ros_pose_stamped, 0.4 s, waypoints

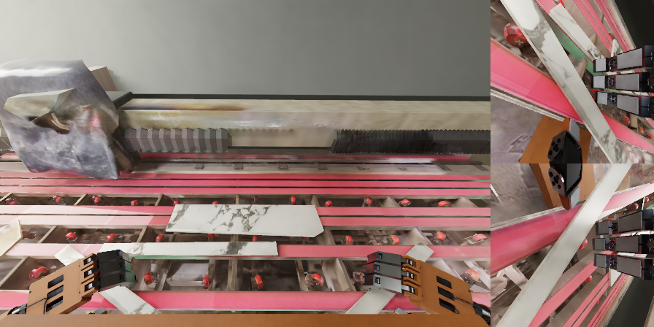R 221 -479 22, 6 2 -100, -98 -20 -6, 63, tips -131 -49 135, -167 -121 131, -140 -148 131, -117 -173 118. L 227 446 15, 6 -1 -100, 98 -21 6, 63, tips -134 56 131, -163 134 131, -129 153 129, -104 178 117. Base. Camera 84 1 716, 77 -1 -63, 0 -100 1
right_pose: {position: {x: 0.2213, y: -0.4794, z: 0.0215}, orientation: {x: -0.773, y: 0.633, z: -0.016, w: 0.027}}
right_gripper: {position: 0.0626}
right_thumb: {thumb_x: -0.1308, thumb_y: -0.0493, thumb_z: 0.1349}
right_index: {index_x: -0.1671, index_y: -0.1211, index_z: 0.1307}
right_middle: {middle_x: -0.1405, middle_y: -0.1477, middle_z: 0.1306}
right_ring: {ring_x: -0.1167, ring_y: -0.1733, ring_z: 0.1176}
left_pose: {position: {x: 0.2268, y: 0.4455, z: 0.0151}, orientation: {x: 0.777, y: 0.628, z: 0.020, w: 0.023}}
left_gripper: {position: 0.0631}
left_thumb: {thumb_x: -0.1343, thumb_y: 0.0563, thumb_z: 0.1312}
left_index: {index_x: -0.1633, index_y: 0.1342, index_z: 0.1312}
left_middle: {middle_x: -0.1292, middle_y: 0.1527, middle_z: 0.1289}
left_ring: {ring_x: -0.1043, ring_y: 0.1776, ring_z: 0.1174}
base: {forward: 0.0000, left: 0.0000, turn_left: 0.000}

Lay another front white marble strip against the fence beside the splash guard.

right_pose: {position: {x: 0.2213, y: -0.4779, z: 0.0164}, orientation: {x: -0.772, y: 0.635, z: -0.014, w: 0.034}}
right_gripper: {position: 0.0620}
right_index: {index_x: -0.1668, index_y: -0.1200, index_z: 0.1267}
right_middle: {middle_x: -0.1403, middle_y: -0.1476, middle_z: 0.1307}
right_ring: {ring_x: -0.1159, ring_y: -0.1726, ring_z: 0.1177}
left_pose: {position: {x: 0.2251, y: 0.4434, z: 0.0104}, orientation: {x: 0.778, y: 0.628, z: 0.016, w: 0.030}}
left_gripper: {position: 0.0625}
left_thumb: {thumb_x: -0.1331, thumb_y: 0.0574, thumb_z: 0.1307}
left_index: {index_x: -0.1623, index_y: 0.1323, index_z: 0.1258}
left_middle: {middle_x: -0.1296, middle_y: 0.1530, middle_z: 0.1289}
left_ring: {ring_x: -0.1049, ring_y: 0.1782, ring_z: 0.1173}
